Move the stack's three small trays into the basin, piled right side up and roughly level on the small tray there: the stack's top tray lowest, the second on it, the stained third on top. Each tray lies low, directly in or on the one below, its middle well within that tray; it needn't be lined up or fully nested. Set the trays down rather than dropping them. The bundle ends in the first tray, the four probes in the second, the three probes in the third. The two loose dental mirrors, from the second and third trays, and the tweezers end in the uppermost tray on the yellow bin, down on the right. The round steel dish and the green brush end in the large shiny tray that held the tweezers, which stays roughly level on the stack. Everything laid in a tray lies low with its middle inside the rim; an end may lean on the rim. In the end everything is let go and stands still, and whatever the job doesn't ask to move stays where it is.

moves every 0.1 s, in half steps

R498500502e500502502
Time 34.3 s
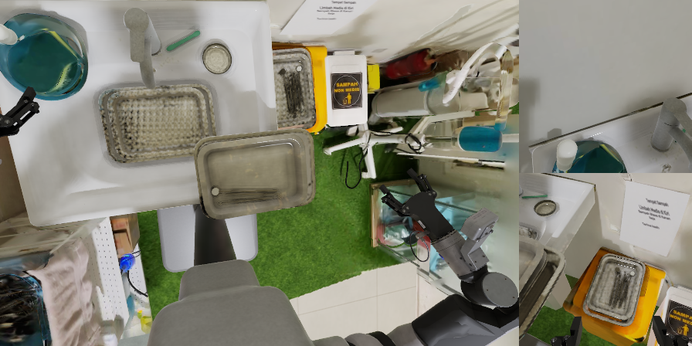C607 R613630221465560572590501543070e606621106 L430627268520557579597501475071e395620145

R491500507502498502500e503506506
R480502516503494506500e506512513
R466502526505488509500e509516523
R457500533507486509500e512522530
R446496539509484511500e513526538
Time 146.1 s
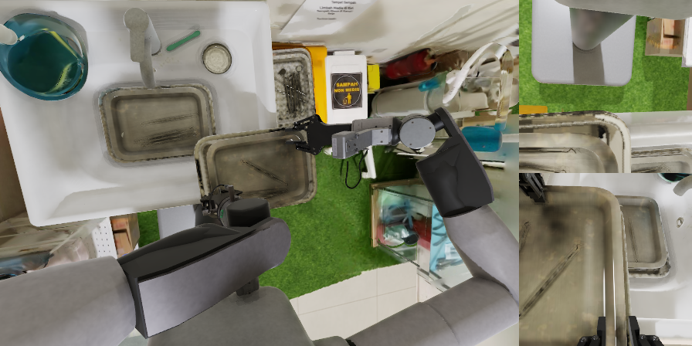C607 R555653245422562496490494599022e634582179 L511651213485599498402485488017e452542209

R486506502498498502509
R490506501
R490506501498500502500
R490506503
R492508501498500502500
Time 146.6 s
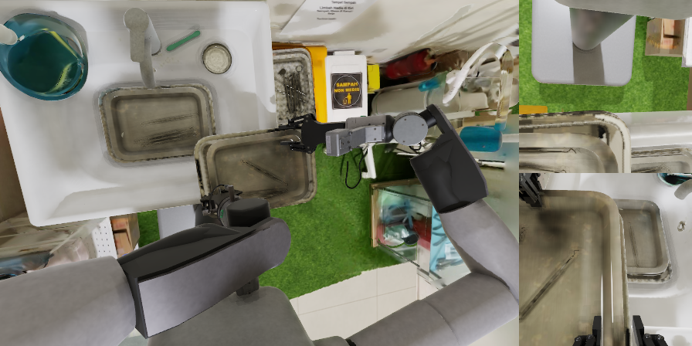C607 R551654246421561494489495599030e632583182 L511651213485599498402485488017e452542209

R494504499
R498506500
R498508500
R498510500
R500510500
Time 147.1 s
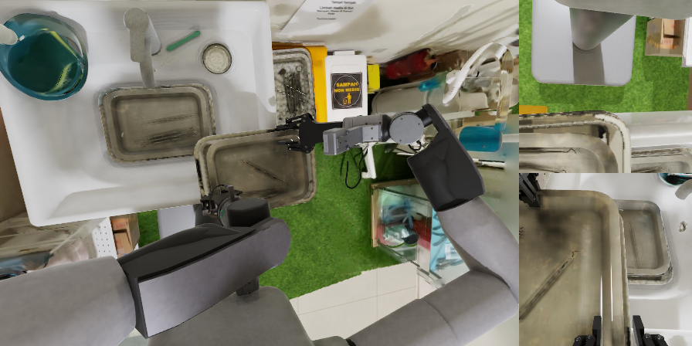C607 R551655246421561494489496599030e632583183 L511651213485599498402485488017e452542209

R500508500
R500508500
R498510498
R500510498
R500510498
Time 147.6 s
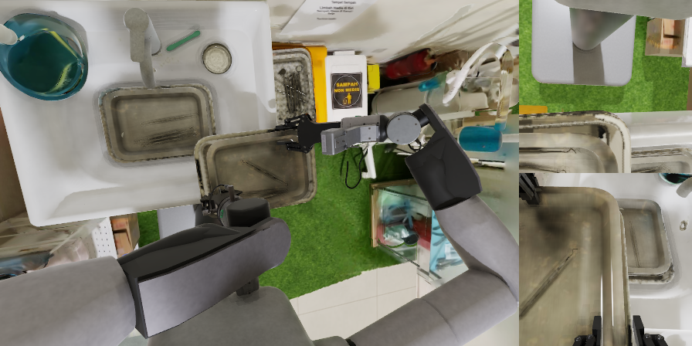C607 R550657246421560494489496599030e632583183 L511651213485599498402485488017e452542209

R500508500
R500508500
R500508500
R500508498
R500506498500498500469
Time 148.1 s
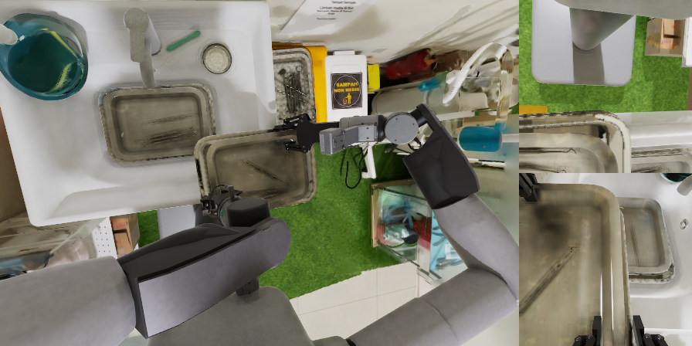C607 R550658246421560494489496599024e632584184 L511651213485599498402485488017e452542209

R500504500500498500469
R500504500500500500482
R500504500500500500484
R500504500500500500484
R500504500500500500484
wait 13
R500502500498502500514
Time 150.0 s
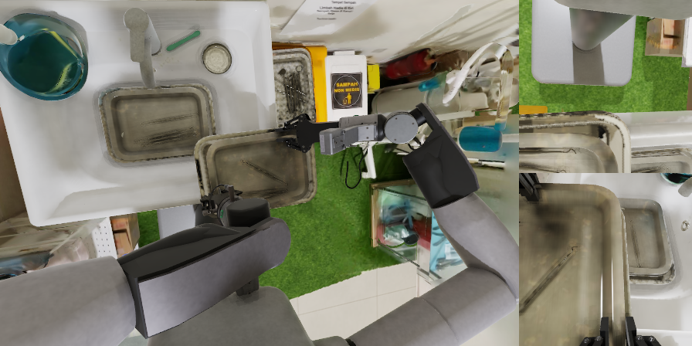C607 R550658246420560493488495599016e631584184 L511651213485599498402485488017e452542209

R500502500498502500510
R500504498500500500508
R500502498
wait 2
R500504498
R500506498
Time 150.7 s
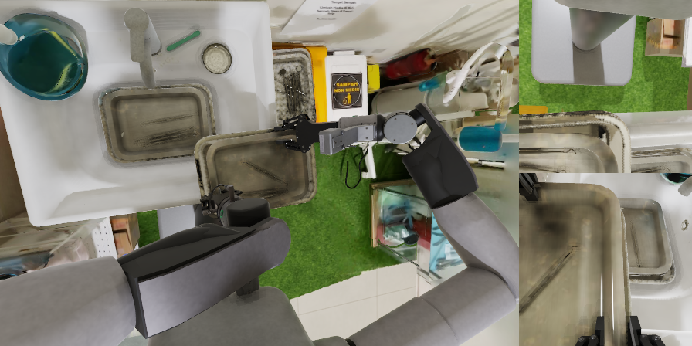C607 R550659246420560494489495599025e631584184 L511651213485599498402485488017e452542209

R500504500
R500502500498500498475
R502502500498500498475
R502502500500500500482
R502502500500500500482
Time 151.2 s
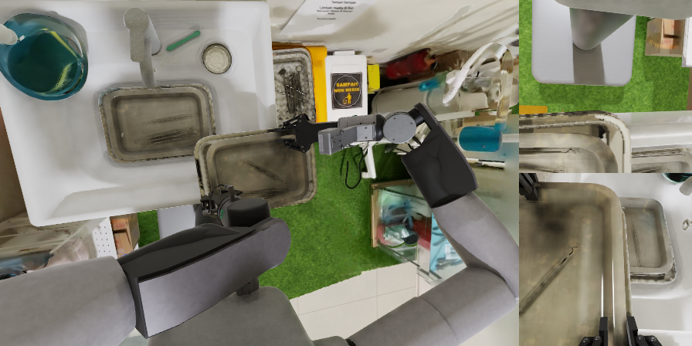C607 R550659246420560493488496599018e631584184 L511651213485599498402485488017e452542209

R502502500500500500482
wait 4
R502494500499502494490 L500498500499500494490
R502486500498500488490 L500494502497500490490
R502478502500500488490 L498494502498500488490
R499474504499498490490 L498494502497500490490
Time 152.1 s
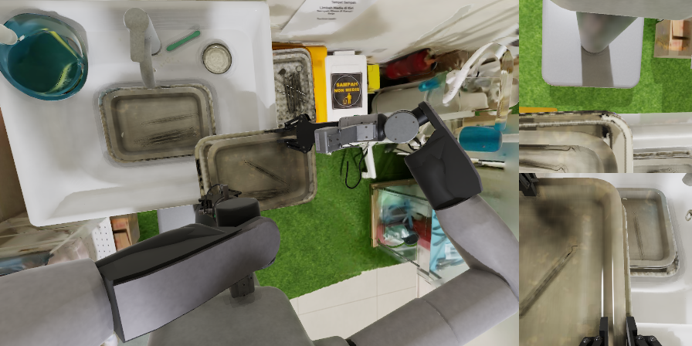C607 R551658245425566492489499599017e631582184 L511650213492600497401492489016e447542209

R498474504499498492490 L496494501497498492490e479490489
R495476505501498494490 L496496501499498492490e483488488
R495480505502500496490 L494496503
R496480503503500494490 L496496501499500496490
R498480504501500494490 L498498502499500494490
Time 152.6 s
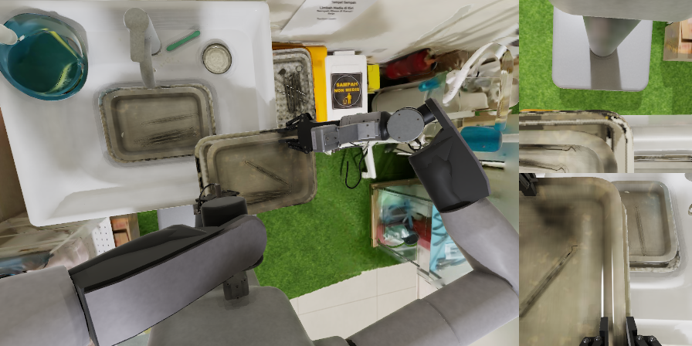C607 R551654245430570491489501599017e631581184 L511649213498600495401498489016e443540207

R498480504501498496490 L498498502499498494490
R496482503501498496490 L496498501499498494490
R496484503 L496498501
R496484503502500496490 L496498501499500496490e493496495
R498486502
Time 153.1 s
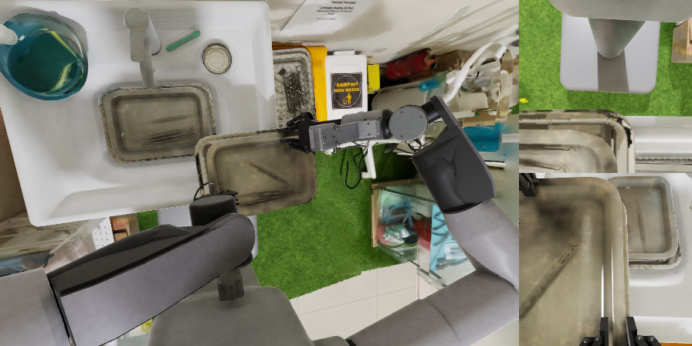C607 R551652246432573490488503599016e631579185 L511649213503600494401502489016e440540206

R496484503502498496490 L498498502500498498490
R498486504e497484506 L498498502501498496490
R496486503501500496490 L496498501
R498486502 L496498501499500496490
R498486502500500498490
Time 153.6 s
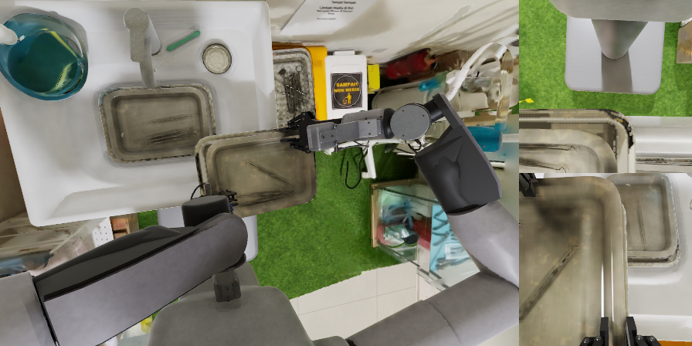C607 R551650246435575490489503599016e631577185 L511648213506600494401506488016e438540205

R498486502501498496490 L498500502499498496490
R496488501
R496488503500500498490 L496500501498500498490
R498488502500500498490 L496500501498500498490
R498488502
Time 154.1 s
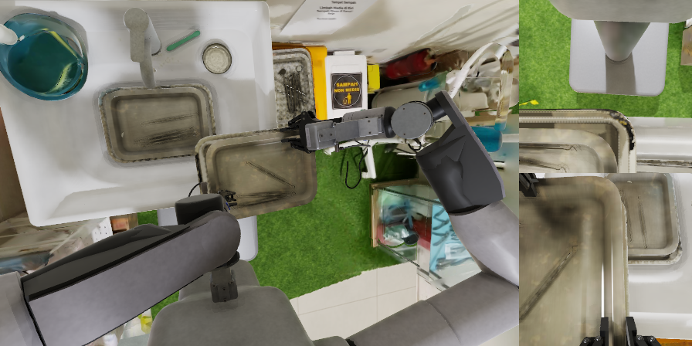C607 R551649246437577489488505599016e630576186 L511648213509599493401508488016e436541205

R496490501
R496492501
R496492501
R498492502
R498492502
R498494502
R498494502
R498494502
R498494502
R498494502
R498496502
hold
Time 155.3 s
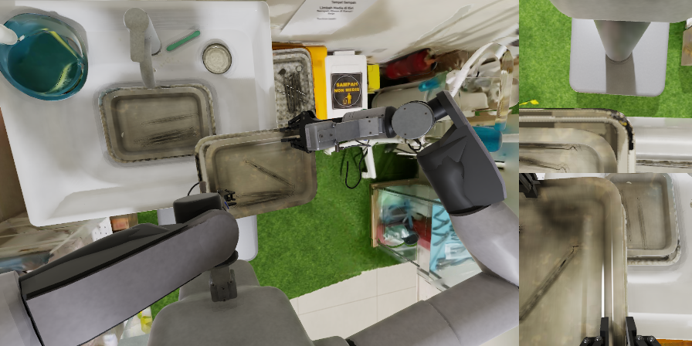C607 R550648246437577489488504599016e630576186 L510648213509599493401508488016e435541205

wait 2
R488498502 L490500503
R477500505 L479500507
R473500505500502498490 L471500508500502498490
R473504503 L471500506
R473504505 L473500507
